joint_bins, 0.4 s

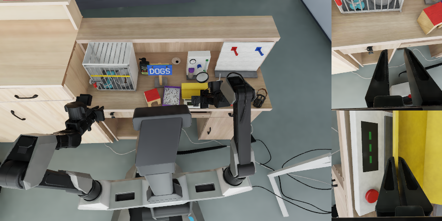R joints 4 131 -51 -35 24 -83, 431 -237 67, 53 45 -72, 83 -8 56, 3. L joints -12 82 -22 -32 0 -1, 317 257 262, 80 -21 -56, -21 -98 6, 19. Camera -109 -16 997, 46 -3 -89, -10 -100 -2

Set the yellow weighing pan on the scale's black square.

128 129 128 125 127 130 0 132 125 130 126 127 131 48
